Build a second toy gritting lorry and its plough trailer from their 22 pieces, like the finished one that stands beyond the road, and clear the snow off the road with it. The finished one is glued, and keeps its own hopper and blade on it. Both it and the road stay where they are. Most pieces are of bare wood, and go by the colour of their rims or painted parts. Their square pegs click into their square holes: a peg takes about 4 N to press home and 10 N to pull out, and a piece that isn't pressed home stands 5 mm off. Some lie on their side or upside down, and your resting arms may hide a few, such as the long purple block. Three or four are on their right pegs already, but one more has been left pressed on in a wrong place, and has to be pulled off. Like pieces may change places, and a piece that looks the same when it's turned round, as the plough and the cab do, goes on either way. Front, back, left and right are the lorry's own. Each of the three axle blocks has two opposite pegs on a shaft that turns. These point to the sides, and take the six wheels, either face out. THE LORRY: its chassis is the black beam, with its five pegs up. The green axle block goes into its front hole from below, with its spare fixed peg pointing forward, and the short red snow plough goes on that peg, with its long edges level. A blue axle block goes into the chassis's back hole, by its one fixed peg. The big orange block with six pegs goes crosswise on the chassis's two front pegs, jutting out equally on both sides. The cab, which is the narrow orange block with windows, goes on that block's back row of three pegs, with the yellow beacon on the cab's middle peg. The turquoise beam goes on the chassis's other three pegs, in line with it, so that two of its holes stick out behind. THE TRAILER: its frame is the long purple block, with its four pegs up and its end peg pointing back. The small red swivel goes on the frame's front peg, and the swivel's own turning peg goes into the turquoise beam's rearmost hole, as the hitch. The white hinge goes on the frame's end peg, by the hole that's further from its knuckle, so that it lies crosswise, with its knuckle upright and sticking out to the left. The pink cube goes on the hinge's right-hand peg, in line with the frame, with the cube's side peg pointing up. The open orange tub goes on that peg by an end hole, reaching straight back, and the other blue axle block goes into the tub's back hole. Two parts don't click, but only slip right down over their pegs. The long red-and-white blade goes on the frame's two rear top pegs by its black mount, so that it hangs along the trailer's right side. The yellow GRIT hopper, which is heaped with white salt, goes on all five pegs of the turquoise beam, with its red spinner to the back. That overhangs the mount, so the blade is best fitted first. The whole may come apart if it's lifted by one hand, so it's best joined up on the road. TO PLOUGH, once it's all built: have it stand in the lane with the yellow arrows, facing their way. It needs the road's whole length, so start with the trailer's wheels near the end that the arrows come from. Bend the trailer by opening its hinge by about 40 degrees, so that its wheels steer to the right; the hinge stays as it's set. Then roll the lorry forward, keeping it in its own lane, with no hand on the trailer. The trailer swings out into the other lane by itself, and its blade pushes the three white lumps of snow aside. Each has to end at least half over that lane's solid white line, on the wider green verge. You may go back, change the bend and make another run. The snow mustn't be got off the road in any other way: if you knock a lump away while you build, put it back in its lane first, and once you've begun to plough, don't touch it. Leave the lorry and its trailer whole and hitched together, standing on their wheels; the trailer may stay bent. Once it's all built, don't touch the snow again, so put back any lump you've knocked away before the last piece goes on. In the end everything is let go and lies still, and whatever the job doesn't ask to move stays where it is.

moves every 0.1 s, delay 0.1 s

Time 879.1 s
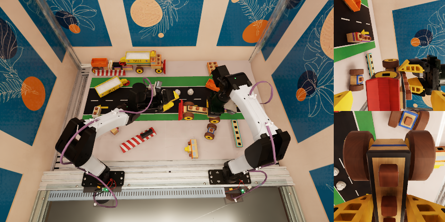C560 R549685357480598508494507400031 L510678369595520526524404487077

R491495510505500505490 L474501487499503501500
R489496518504500504490 L468502484499500501500
R486498526503500503490 L462501483499498501500
R486498527503500503490 L471502484
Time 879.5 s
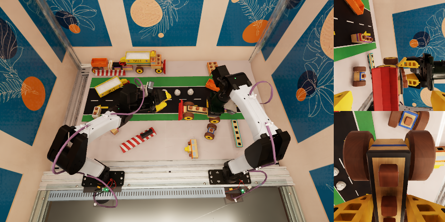C560 R549685358480598508494506400031 L500677367593520530525404488077

R481500536502499501490 L472503484499498501500
R478502541502499499490 L471508483498497501500
R479500537503499500490 L475511485497498501500
R479506536502499499490 L478509487498498501500
